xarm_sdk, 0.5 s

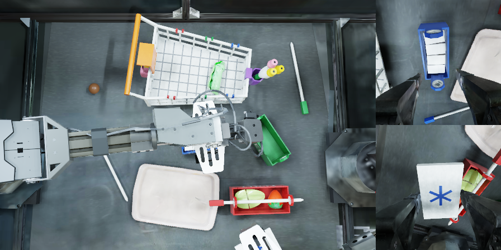R -178 -160 151, 0 0 -100, 89 46 0, 52. L 64 -40 108, 0 1 -100, -99 -14 0, 48. Camera 0 1 862, 14 -1 -99, 0 -100 1
right.set_servo_cartesian([-178.4, -160.3, 150.8, -179.7, -0.1, 117.1])
right.set_gripper_position(718)
left.set_servo_cartesian([63.6, -39.8, 108.5, -180.0, 0.4, -82.1])
left.set_gripper_position(659)

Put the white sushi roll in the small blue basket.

right.set_servo_cartesian([-178.2, -160.5, 151.0, -179.7, -0.1, 117.2])
right.set_gripper_position(536)
left.set_servo_cartesian([71.5, -13.1, 106.4, -179.8, 1.0, -73.7])
left.set_gripper_position(665)
